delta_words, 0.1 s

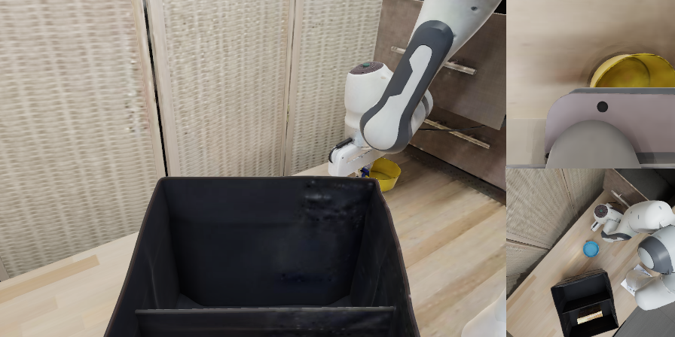R 281 533 819, 15 98 9, 83 -18 53, 2. Camera 566, 0 52 85, 100 0 0

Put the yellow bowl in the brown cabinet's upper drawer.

R up 2 near 1 tipaway 0 close 2
